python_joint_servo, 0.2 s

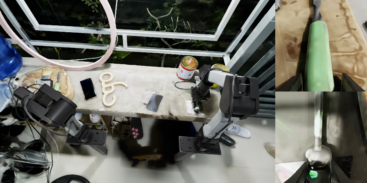R joints -2 98 53 -47 0 1, 268 -310 20, -2 0 -100, -5 -100 0, 27. L joints 65 80 36 -18 37 46, 214 519 77, 70 9 -71, 15 -99 3, 47. Camera -182 16 845, 50 3 -86, 7 -100 0
right.servo_j([-0.038, 1.709, 0.932, -0.816, -0.001, 0.009])
right.gripper.move(0.027)
left.servo_j([1.135, 1.395, 0.623, -0.310, 0.641, 0.804])
left.gripper.move(0.047)

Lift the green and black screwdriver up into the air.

right.gripper.move(0.014)
left.servo_j([1.135, 1.393, 0.631, -0.311, 0.637, 0.806])
